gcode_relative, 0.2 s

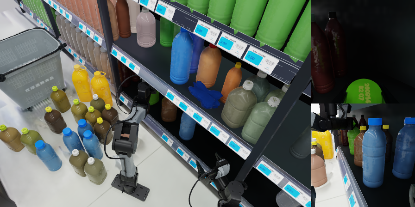R 174 -89 285, 67 74 5, 74 -67 1, 98. L 507 357 317, 96 28 -4, 28 -96 2, 29. Camera -344 -78 1197, 59 28 -75, 42 -91 0

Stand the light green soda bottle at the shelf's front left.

T1 G91 G1 X0.0 Y0.0 Z0.0 A0.0 B0.0 C0.0 S98.0
T2 G91 G1 X0.2 Y1.0 Z-15.6 A-0.3 B2.1 C0.1 S0.0
